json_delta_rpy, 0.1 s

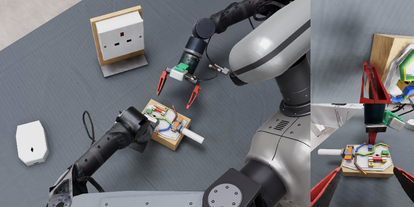R 371 17 94, -29 82 -50, 95 32 -1, 93. L 353 143 31, 11 -27 -96, 32 -90 30, 0. Camera -28 461 1132, 36 -33 -87, -68 -73 0

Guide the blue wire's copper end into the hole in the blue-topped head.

{"left": {"position": {"x": -0.1, "y": 0.8, "z": 0.6}}}
